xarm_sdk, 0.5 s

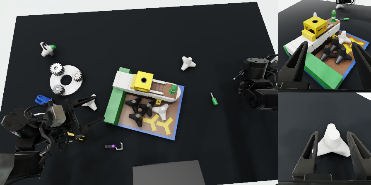R 480 -465 45, 51 -70 -50, -81 -59 1, 39. L 346 161 179, 37 -92 -9, -93 -37 -3, 63. Camera 230 41 677, 30 -2 -95, -7 -100 0
right.set_servo_cartesian([479.8, -464.9, 44.6, 179.2, -59.9, -53.1])
right.set_gripper_position(356)
left.set_servo_cartesian([346.3, 160.8, 178.9, -162.8, -84.3, -85.3])
left.set_gripper_position(572)

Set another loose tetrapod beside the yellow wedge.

right.set_servo_cartesian([482.1, -464.8, 46.2, 180.7, -60.4, -54.3])
right.set_gripper_position(0)
left.set_servo_cartesian([346.1, 160.8, 179.1, -162.2, -84.3, -86.0])
left.set_gripper_position(575)
